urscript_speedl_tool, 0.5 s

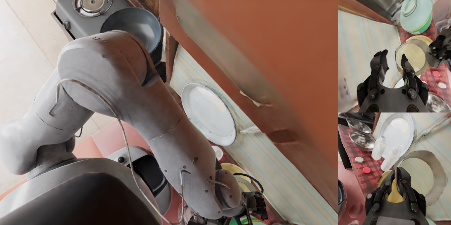R 167 685 -152, 9 13 99, 83 -56 0, 4. L 253 559 -155, 66 67 -33, -75 60 -28, 33. Camera 875, 0 97 25, 100 0 0

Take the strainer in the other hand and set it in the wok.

speedl(in_tool([0.005, 0.001, -0.006, 0.01, 0.05, -0.06]), a=5) # right
rq_move(255) # right
speedl(in_tool([0.004, 0.001, 0.010, 0.03, 0.01, 0.00]), a=5) # left
rq_move(186) # left
